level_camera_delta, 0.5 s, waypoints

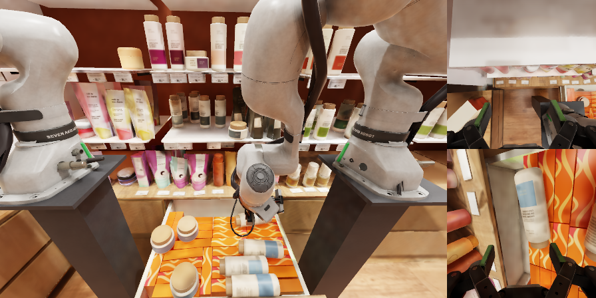R 108 529 480, 5 86 51, -2 51 -86, 87. L -700 -105 547, 0 87 49, 100 -2 4, 91. Camera 851, 1 46 89, 100 -1 0

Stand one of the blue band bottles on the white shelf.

R526538493488486487499 L500500500500500500501
